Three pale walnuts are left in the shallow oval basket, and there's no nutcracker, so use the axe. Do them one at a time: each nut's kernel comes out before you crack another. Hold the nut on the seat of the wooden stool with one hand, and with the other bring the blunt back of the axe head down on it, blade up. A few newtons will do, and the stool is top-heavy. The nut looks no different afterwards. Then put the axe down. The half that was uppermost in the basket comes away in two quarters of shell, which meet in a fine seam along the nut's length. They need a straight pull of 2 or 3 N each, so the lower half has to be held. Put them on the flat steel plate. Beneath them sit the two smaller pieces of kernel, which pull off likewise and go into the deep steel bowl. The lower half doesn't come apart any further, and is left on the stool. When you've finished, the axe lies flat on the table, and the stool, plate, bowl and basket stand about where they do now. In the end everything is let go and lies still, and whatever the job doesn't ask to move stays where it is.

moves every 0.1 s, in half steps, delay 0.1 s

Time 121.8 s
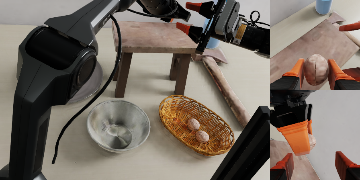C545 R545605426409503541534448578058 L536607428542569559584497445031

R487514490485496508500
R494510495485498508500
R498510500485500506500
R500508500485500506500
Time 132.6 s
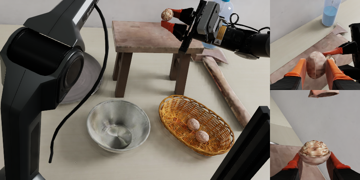C545 R535611430408502538533454582035 L524592427540564566586498450028

R500510504 L359592532479482512500
R500510504 L359592520479482510500
R500510504 L360588512479480510500
R500510502 L365594503477480507500
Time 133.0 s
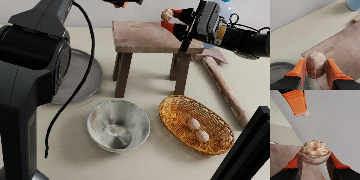C545 R535611430408502538533454582035 L501606432528573562592498461028

R500506502 L371596497477480505500
L386610497475478505500
L399620503473476507500
L420638513473474507500
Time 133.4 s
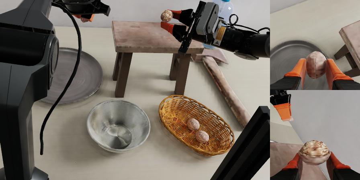C545 R535612431408503539533455583035 L479622431518582554596496474028

L429652520471472511500
L439664525470470513500
L444668528468468513500
L453658525473472511500
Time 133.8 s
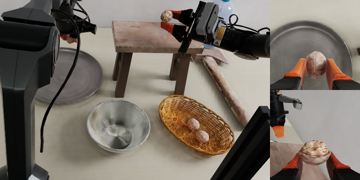C545 R535612431408503539533455583035 L470647434506591541600498490028

L461644524477476511500
L474612519487484509500
L484590514493492507500
L491566511
